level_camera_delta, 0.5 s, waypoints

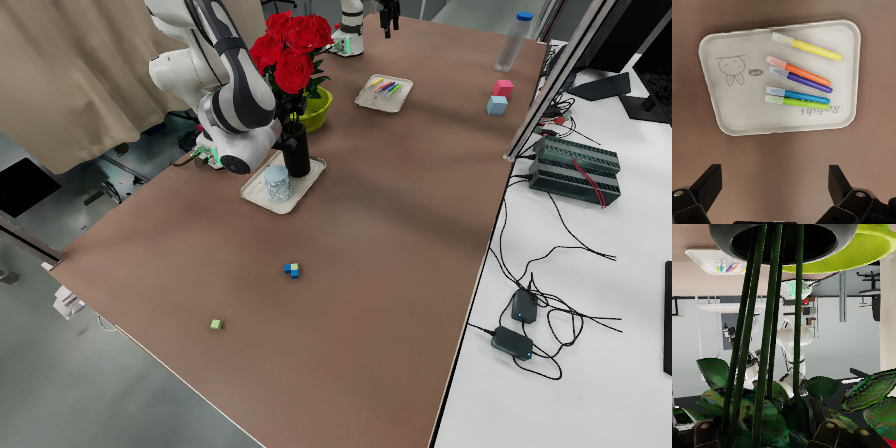R -145 446 818, 27 3 96, -96 -3 27, 65. L 229 498 1349, 23 97 -12, 48 0 88, 88. Camera 765, -2 81 58, 100 2 0

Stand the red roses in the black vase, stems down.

R488592514501496497460 L500500500500500500501
